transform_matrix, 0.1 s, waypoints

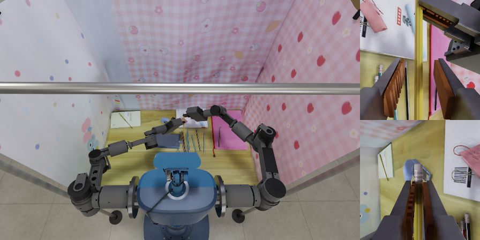R 593 -59 123, 31 75 -59, 0 -62 -79, 6. L 527 -39 124, 54 -69 -49, 0 -58 82, 24. Camera -172 3 1196, 56 -2 -83, -1 -100 2
right matrix: 0.951 0.001 0.310 0.593 -0.243 -0.617 0.748 -0.059 0.192 -0.787 -0.586 0.123; gripper: 0.006
left matrix: 0.842 -0.004 0.539 0.527 0.438 -0.579 -0.688 -0.039 0.315 0.815 -0.486 0.124; gripper: 0.024

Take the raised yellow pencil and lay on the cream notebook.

right matrix: 0.950 -0.002 0.311 0.593 -0.246 -0.615 0.749 -0.059 0.190 -0.789 -0.585 0.124; gripper: 0.000
left matrix: 0.843 0.000 0.538 0.531 0.441 -0.575 -0.690 -0.045 0.309 0.818 -0.484 0.120; gripper: 0.000
